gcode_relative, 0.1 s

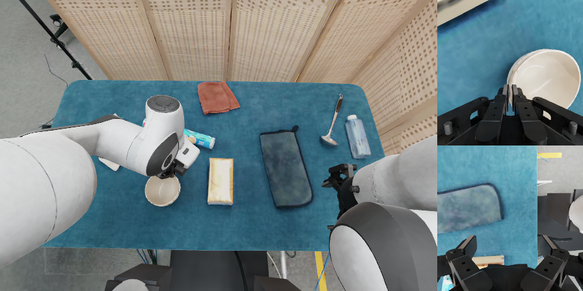R 323 -248 298, -3 -1 -100, -100 -2 3, 85. L 414 177 81, -24 11 -96, -88 40 26, 5. Camera 259 0 763, 37 3 -93, 10 -100 0

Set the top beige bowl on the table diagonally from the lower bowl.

T2 G91 G1 X0.2 Y-0.1 Z7.5 A0.0 B0.0 C0.0 S0.2
